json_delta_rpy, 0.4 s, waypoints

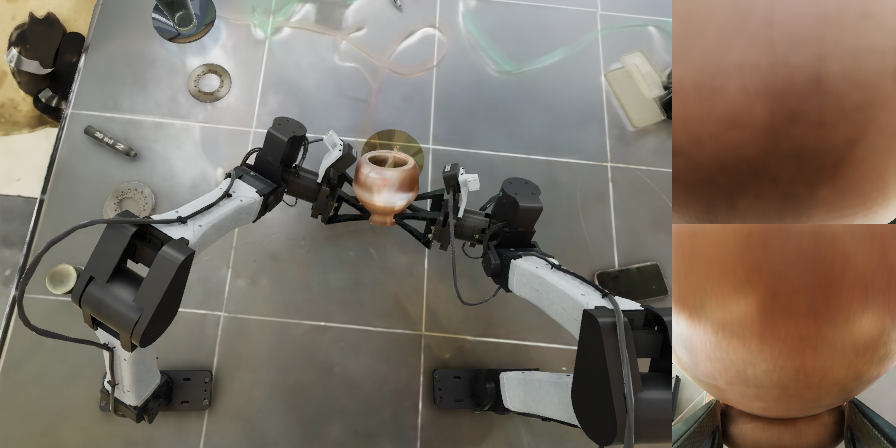R 323 -147 116, 29 94 -20, 69 -34 -64, 60. L 336 -71 106, -27 -94 -20, -72 6 69, 61. Camera 146 -4 772, 22 -3 -97, 0 -100 3

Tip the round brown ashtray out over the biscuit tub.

{"right": {"position": {"x": -29.7, "y": 22.9, "z": -6.2}, "rotation": {"roll": -15.1, "pitch": -33.2, "yaw": 12.0}, "grip": 0.60}, "left": {"position": {"x": -45.9, "y": -10.1, "z": 9.9}, "rotation": {"roll": -7.3, "pitch": -35.0, "yaw": -3.8}, "grip": 0.60}}
